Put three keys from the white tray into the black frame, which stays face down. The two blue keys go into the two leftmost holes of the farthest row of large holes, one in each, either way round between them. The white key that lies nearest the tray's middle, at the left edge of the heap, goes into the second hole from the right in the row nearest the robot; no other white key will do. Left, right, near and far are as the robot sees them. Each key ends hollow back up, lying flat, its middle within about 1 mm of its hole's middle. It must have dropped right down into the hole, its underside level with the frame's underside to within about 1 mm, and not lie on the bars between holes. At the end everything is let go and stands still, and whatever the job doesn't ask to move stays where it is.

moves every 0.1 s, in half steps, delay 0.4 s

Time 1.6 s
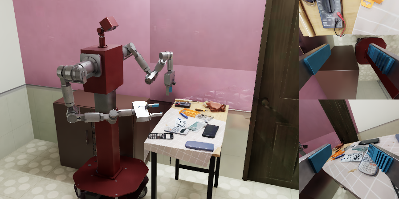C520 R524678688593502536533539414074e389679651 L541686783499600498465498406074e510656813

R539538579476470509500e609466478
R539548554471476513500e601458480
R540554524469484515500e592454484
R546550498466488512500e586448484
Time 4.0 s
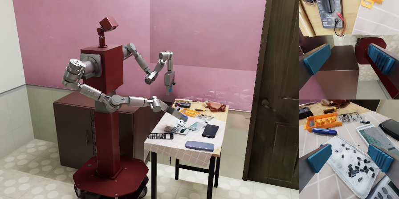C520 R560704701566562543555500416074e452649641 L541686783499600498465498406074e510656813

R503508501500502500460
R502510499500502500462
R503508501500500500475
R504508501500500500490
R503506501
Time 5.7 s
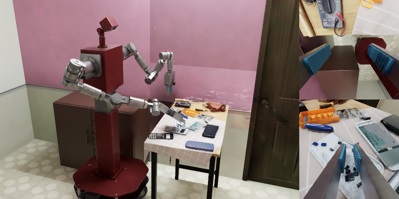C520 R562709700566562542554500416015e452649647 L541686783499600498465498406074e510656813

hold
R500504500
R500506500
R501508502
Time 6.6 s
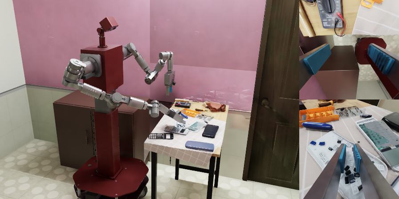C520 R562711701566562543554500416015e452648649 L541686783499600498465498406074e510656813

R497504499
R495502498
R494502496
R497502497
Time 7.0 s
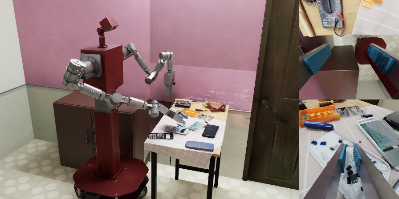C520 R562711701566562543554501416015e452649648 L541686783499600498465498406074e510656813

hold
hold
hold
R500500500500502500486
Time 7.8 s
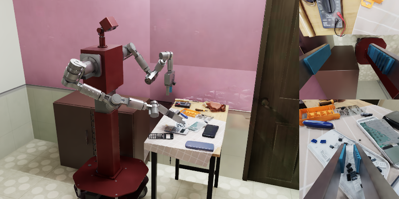C520 R561712701567561542554500416011e451650647 L541686783499600498465498406074e510656813

hold
hold
hold
hold
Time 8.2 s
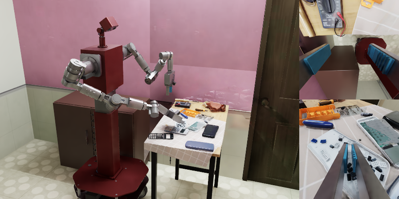C520 R561712701567561542554500416007e451650646 L541686783499600498465498406074e510656813

R499496496e499500492
R495486487501494502494e501500474
R490474474499488503494e503498454
R480462463499484504494e502496435
R467454455498478505494e499492420
R449452448494474506494e494488413
R435450443492472507494e489486410
R425456444492472507494e484482414
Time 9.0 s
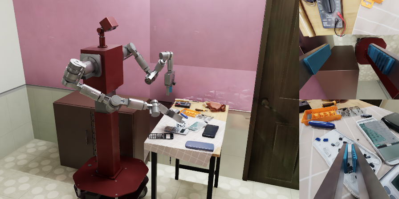C520 R559708697563563546559501419007e451650639 L541686783499600498465498406074e510656813

R419464446490472508494e482480421
R425470451490476508494e483480434
R438478463492482507494e484486450
R461488476495490504494e487492471
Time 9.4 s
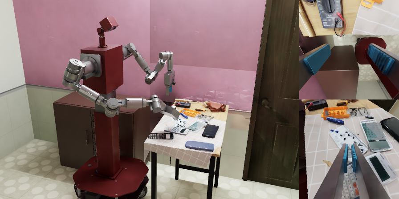C520 R546698687549568555574502433007e450648621 L541686783499600498465498406074e510656813

R488496490e493498488
hold
hold
hold
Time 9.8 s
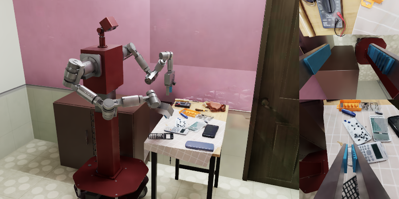C520 R532692678536573558584502445007e447644609 L541686783499600498465498406074e510656813

hold
R497502499e497502499
R488512491498494501494e494504496
R478524480497488503494e491504493
R468530471499484504494e488508490
R462536465499482504494e483510487
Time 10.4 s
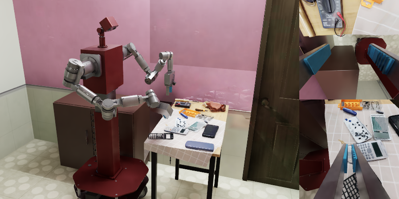C520 R531691678535574558584502446007e446644607 L541686783499600498465498406074e510656813

R454538461501478504494e482510485
R449536459503476503494e479512484
R447532460506476500494e477512483
R446524462510476498494e477512483
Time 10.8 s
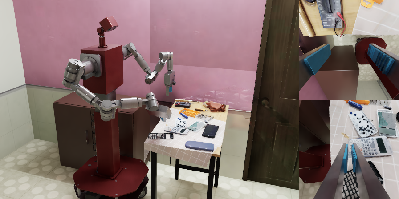C520 R526696673528575560589502455007e444645606 L541686783499600498465498406074e510656813

R446520462511476496494e477510485
R451514465512478493494e478510487
R457508469512482493494e481508488
R463504473512484491494e483506489
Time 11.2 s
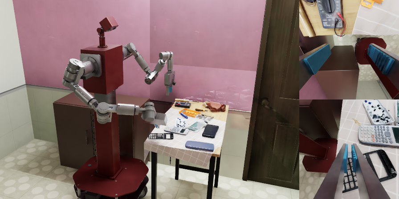C520 R515704664516573567596503473007e440647602 L541686783499600498465498406074e510656813

R470502477510486492494e486506490
R479500484509492495494e490504495
R488500491505496496494e492502496
R495500498e497500499
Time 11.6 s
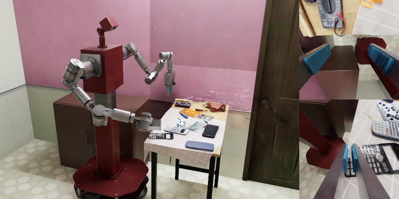C520 R504706657508566575599500490007e435649599 L541686783499600498465498406074e510656813

hold
hold
hold
hold
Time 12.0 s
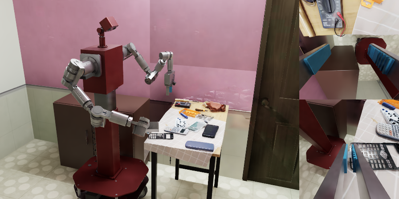C520 R500707654506562578600496495007e433650598 L541686783499600498465498406074e510656813

R502504499
R504506499
R504506499
R504506499
R502506499
R502506499
R504506499
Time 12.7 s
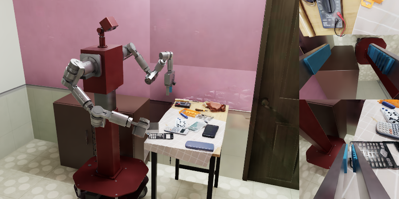C520 R501707653506562578600496495007e433650598 L541686783499600498465498406074e510656813

R504506501
R504506501
R504506499
hold
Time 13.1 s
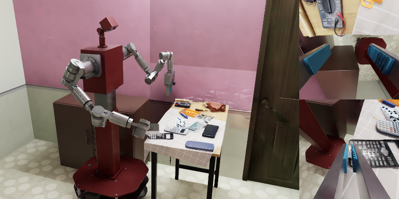C520 R501709653506562578600496495007e434651599 L541686783499600498465498406074e510656813

hold
hold
hold
hold
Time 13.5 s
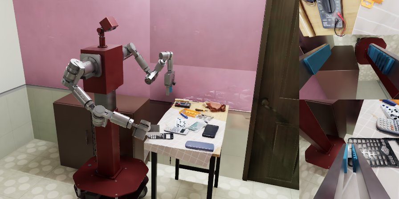C520 R502710653506562578600496495007e435651600 L541686783499600498465498406074e510656813

R503502501
R505504502
R507504502
R503502501
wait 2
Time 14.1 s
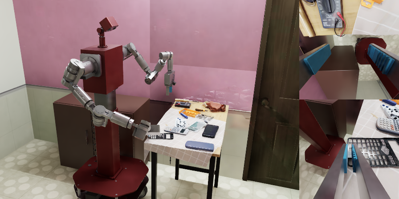C520 R503711653506562578600496495007e436651601 L541686783499600498465498406074e510656813

hold
R502500499500500500514
R500500500500500500508
hold
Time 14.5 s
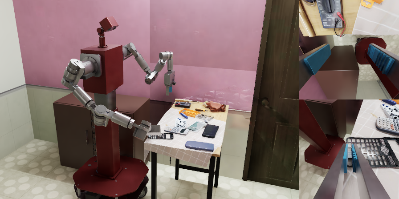C520 R503711653506562578600496495007e437650602 L541686783499600498465498406074e510656813

hold
hold
hold
hold
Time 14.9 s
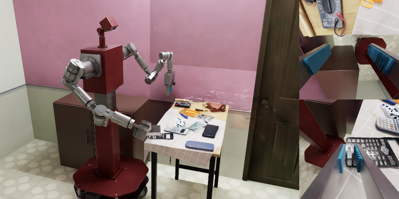C520 R503711653506562578600496495017e437650602 L541686783499600498465498406074e510656813

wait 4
R501464461e503478480
R495390393e499436439
R490376384e493428434
R493440445e495464470
R498488490
hold
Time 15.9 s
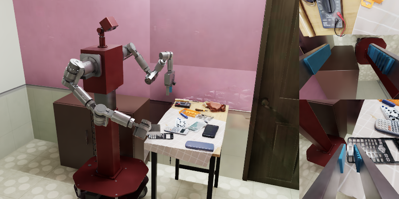C520 R502705647505562578600497496016e437648599 L541686783499600498465498406074e510656813

hold
hold
hold
L501502497498502501500e501500502
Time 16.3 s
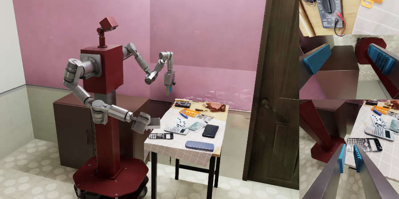C520 R502692636506561579600496495016e436640592 L541686783499600498465498406074e510656813

L505506485496508499500e499502503
L510514469490516497500e498504505
L513520455486522497500e495506508
L514524444482526496500e495506510
L516528433478532493500e491508512
L518528426475536490500e492508513
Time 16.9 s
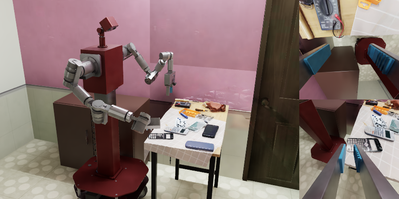C520 R502692636506561579600496495016e436640592 L542687780500600495461496408074e510656813

L518528419473536489500e490508514
L516528415472536487500e490508514
L516526414471536485500e491508516
L512522417470536483500e491508516
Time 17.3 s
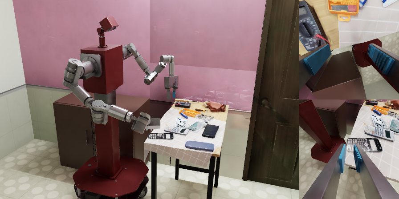C520 R502692636506561579600496495016e436640592 L546692767502598481441485421074e509657815

L514518421472532480500e489508517
L515516424471528479500e489508517
L516512433472526476500e489508517
L516510443477522477500e490506514
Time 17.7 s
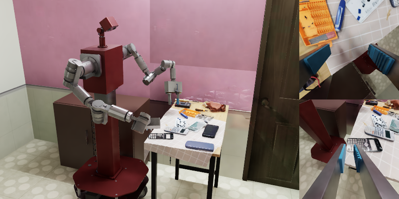C520 R502692636506561579600496495016e436640592 L549698748504591459419479445074e507659818

L516506450477518478500e491506512
L515504459480514480500e491506512
L514502467484512480500e493504511
L510502475488508483500e495502508
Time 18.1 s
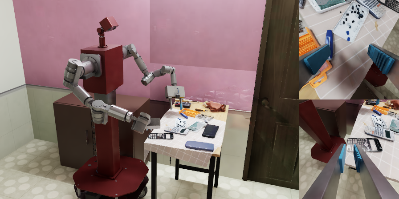C520 R502692636506561579600496495016e436640592 L553701732508580440406486469074e505661822

L507502485491504488500e496502506
L505502492495504493500e499500503
Le500500500
hold
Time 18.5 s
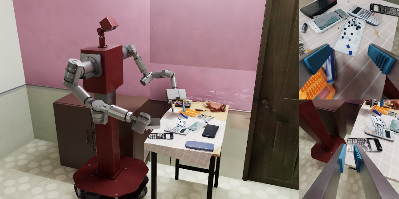C520 R502692636506561579600496495016e436640592 L556701724512569429402498480074e503662824

hold
hold
hold
L499506498500498500460
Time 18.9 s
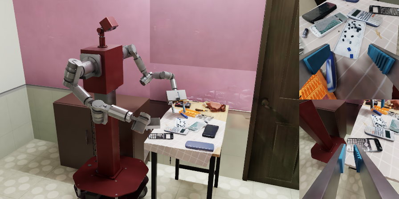C520 R502692636506561579600496495016e436640592 L556702723514567427402501483074e503662825

L497514497500498500460
L497514499500500500462
L497512499500500500475
L499512496500498500490
L499512496
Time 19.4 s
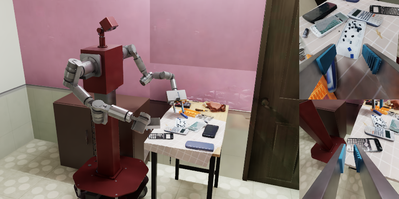C520 R502692636506561579600496495016e436640592 L556703722514566427402501482039e502662825

L499510498
L497508499
L497508499
L499506498
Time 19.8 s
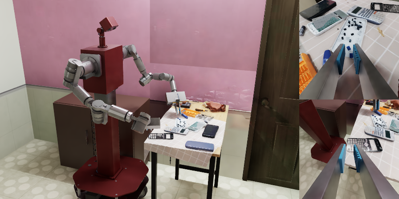C520 R502692636506561579600496495016e436640592 L556706722515567427402501482015e501663824

L499506498
L499506498
L499506498
L500504500
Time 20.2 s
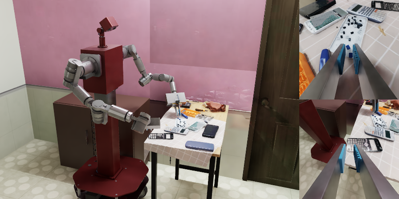C520 R502692636506561579600496495016e436640592 L556707722515567427402501481014e501664824

L498504501
hold
L499504498
L501504497
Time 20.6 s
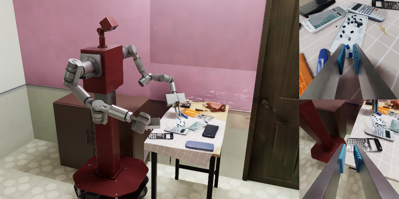C520 R502692636506561579600496495016e436640592 L556708721515567427402501481014e500664824

L499504498
L500504500
L498504501
L497504499
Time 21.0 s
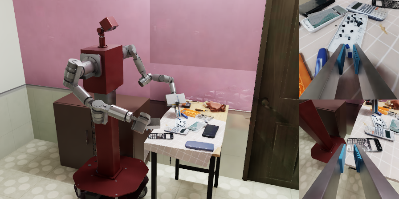C520 R502692636506561579600496495016e436640592 L556709721515567427402501481014e500665823

L499506498
hold
hold
hold
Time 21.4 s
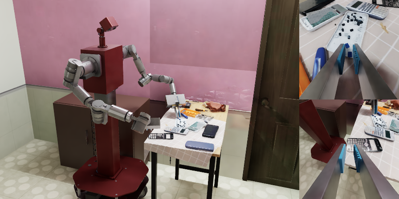C520 R502692636506561579600496495016e436640592 L555710721515567427402501481014e500665823

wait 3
L499502498
L499504498
L501506497
L501506497
L499504498
L499504498
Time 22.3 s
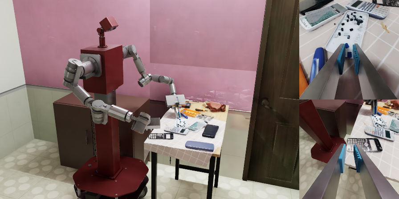C520 R502692636506561579600496495016e436640592 L555711721515567427402501481014e500665823

L500504500
hold
hold
hold
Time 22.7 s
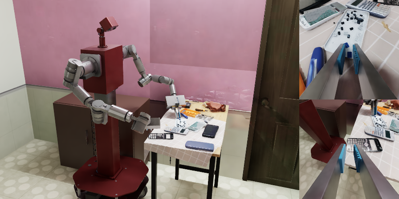C520 R502692636506561579600496495016e436640592 L555712720515567427402501481014e499665822

hold
L500502500500498500486
L500500500500498500486
L500500500500500500494
L500500500500500500494
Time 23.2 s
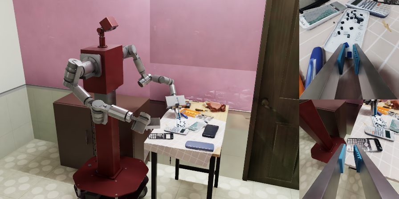C520 R502692636506561579600496495016e436640592 L555712720515567427402501481014e499665822

L500500500500500500494
hold
hold
hold
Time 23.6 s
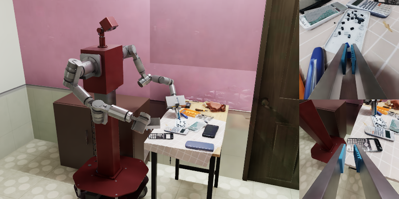C520 R502692636506561579600496495016e436640592 L556712720516566427402501481007e499665822

hold
L491472482499502503494e507496491
L468414448499504504494e523488470
L457374435499504504494e533480456
L466400453e527482463
L486460484e511492483
L497492497
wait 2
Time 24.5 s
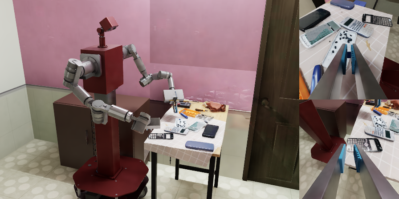C520 R502692636506561579600496495016e436640592 L548691709511566425401498483007e503663817

hold
L496506489501502502494e502500489
L482526456e495506463
L461546414499506504494e484514433
L436556381500510506494e476514404
L413554359499514503494e469510390
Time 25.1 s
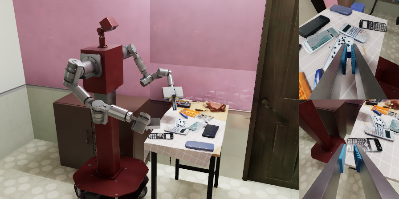C520 R502692636506561579600496495016e436640592 L547692709511566426401498483007e504663813

L396544353499516498494e461502386
L387528358501518496494e457492388
L393510375499518492494e460486402
L414498403497516492494e466484425
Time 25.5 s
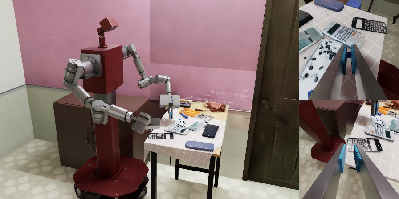C520 R502692636506561579600496495016e436640592 L537702689505567426401494488007e500665799

L447494441496510495494e479488454
L479496478e492494484
L497500497
hold
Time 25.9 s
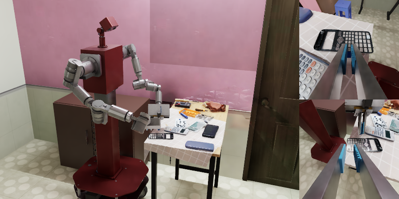C520 R502692636506561579600496495016e436640592 L515707661498567426400499502007e493663778

hold
hold
L499502498
L502506499
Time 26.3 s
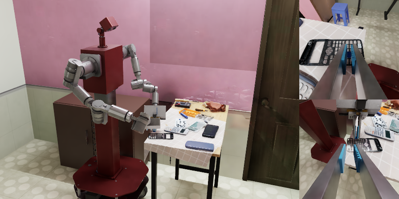C520 R502692636506561579600496495016e436640592 L510707656497566425400501505007e490662773

L502506499
L502506499
L502506499e511494502
L501506497e513492502
L502506499
L500504500
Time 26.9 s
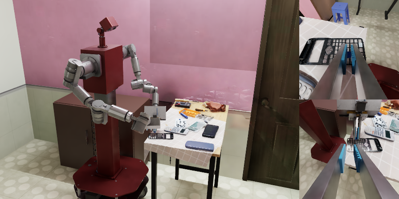C520 R502692636506561579600496495016e436640592 L511708656497566425400501504007e491662773

hold
L500504500
L502506499
L501506497
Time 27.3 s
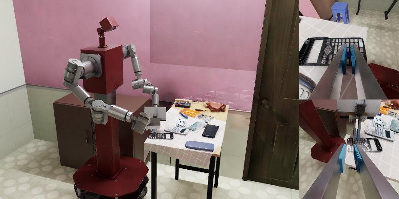C520 R502692636506561579600496495016e436640592 L511709655497566425400501504007e492662774

L499504498
L502504499
L502506499
L500504500
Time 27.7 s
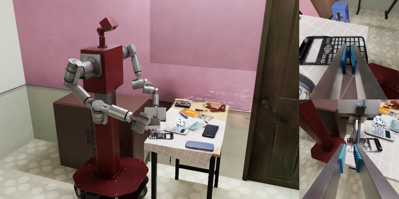C520 R502692636506561579600496495016e436640592 L511711656497566425400501504007e492662774

L500502500
hold
hold
hold
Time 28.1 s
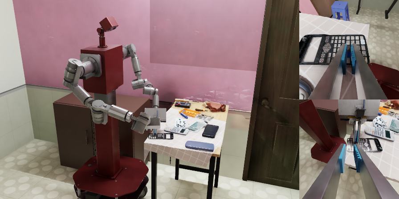C520 R502692636506561579600496495016e436640592 L511712656497567425400501504007e492661773

hold
L501500497
L503500497
L502498495
L501498496
L501498496
L503500497
hold
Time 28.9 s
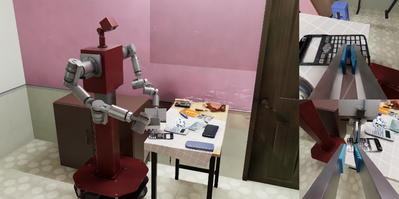C520 R502692636506561579600496495016e436640592 L511712655497567425400501504007e492661773

hold
hold
hold
L499500498500500500514
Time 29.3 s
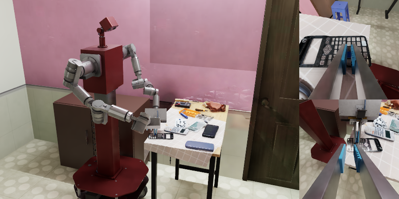C520 R502692636506561579600496495016e436640592 L512712654497567425400501504007e492660772

L499500498500500500508
hold
hold
hold
hold
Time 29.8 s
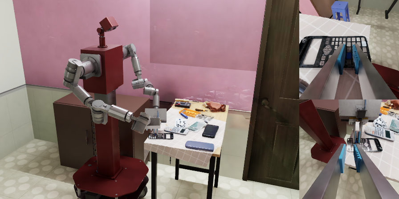C520 R502692636506561579600496495016e436640592 L512712654497566425400501505015e492660772

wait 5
L504494505501498502500e501502504
L516478520501494502500e504508516
L527462535499490503500e506514530
L535454545499488503500e508516535
L533462545501488502500e508514533
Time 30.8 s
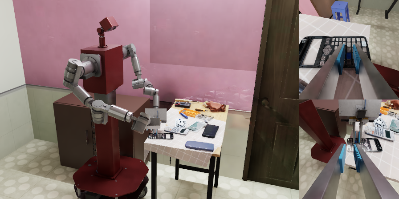C520 R502692636506561579600496495016e436640592 L512711654497566425400501504015e492661773

L522476532501492502500e504508522
L509492514e501504508
hold
hold
